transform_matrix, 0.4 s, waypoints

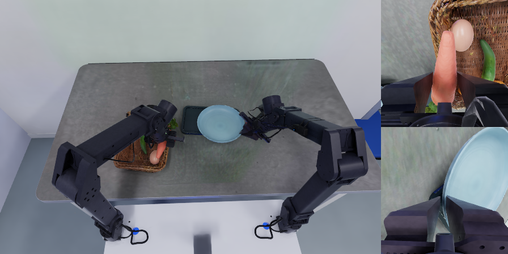R 351 -191 73, 29 48 -83, 44 70 56, 6. L 296 129 110, 27 -6 -96, 25 97 0, 35. Camera -163 44 877, 56 -2 -83, -4 -100 0
right matrix: -0.848 0.445 0.288 0.351 0.530 0.697 0.484 -0.191 0.014 0.563 -0.826 0.073; gripper: 0.006
left matrix: -0.931 0.246 0.269 0.296 0.238 0.969 -0.064 0.129 -0.277 0.004 -0.961 0.110; gripper: 0.035

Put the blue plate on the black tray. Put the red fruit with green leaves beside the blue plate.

right matrix: -0.837 0.456 0.303 0.407 0.547 0.691 0.473 -0.167 0.007 0.561 -0.828 0.051; gripper: 0.000
left matrix: -0.848 0.470 0.245 0.274 0.453 0.882 -0.126 -0.005 -0.276 0.004 -0.961 0.089; gripper: 0.000
